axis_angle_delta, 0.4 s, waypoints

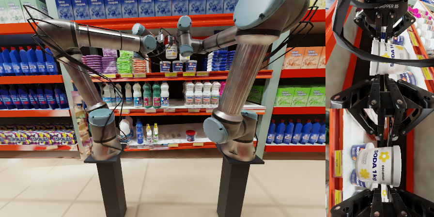R 482 -80 502, 98 1 -21, 21 -1 98, 16. L 491 36 505, 85 -49 -19, -21 1 -98, 15. Camera -559 14 277, 97 4 -25, 4 -100 -2

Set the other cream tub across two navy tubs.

right position: 3.0 0.1 0.0; rotation: -0.12 -0.02 0.99 2.0; gripper: 1.5
left position: 3.5 -0.4 0.0; rotation: -0.46 -0.08 0.88 0.9; gripper: 1.5
